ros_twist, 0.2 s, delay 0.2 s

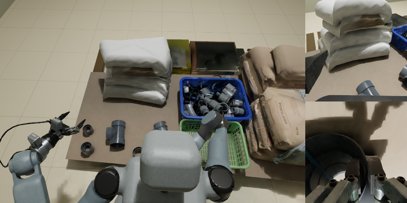R 320 2 38, 61 20 -77, -31 95 0, 10. L 307 443 524, 88 -39 -28, -40 -92 1, 101. Camera -91 39 1337, 52 2 -85, 4 -100 0

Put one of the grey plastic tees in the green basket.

right_twist: {linear: {x: -0.094, y: 0.015, z: 0.073}, angular: {x: -0.13, y: 0.41, z: -0.02}}
right_gripper: {position: 0.000}
left_twist: {linear: {x: 0.000, y: 0.000, z: 0.000}, angular: {x: 0.00, y: 0.00, z: 0.00}}
left_gripper: {position: 0.101}
